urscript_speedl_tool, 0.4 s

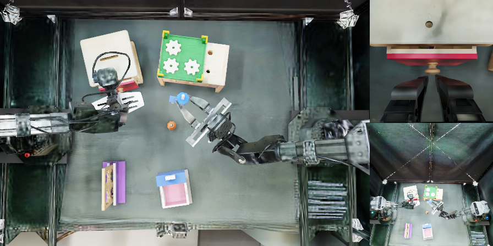R 5 665 99, -75 0 67, -67 0 -75, 17. L -190 820 130, -11 89 45, 97 0 24, 10. Camera 884, 2 100 6, 100 -2 0

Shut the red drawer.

speedl(in_tool([0.000, 0.000, 0.000, 0.00, 0.00, 0.00]), a=5) # right
rq_move(255) # right
speedl(in_tool([0.026, -0.001, 0.015, 0.00, 0.00, 0.00]), a=5) # left
rq_move(220) # left
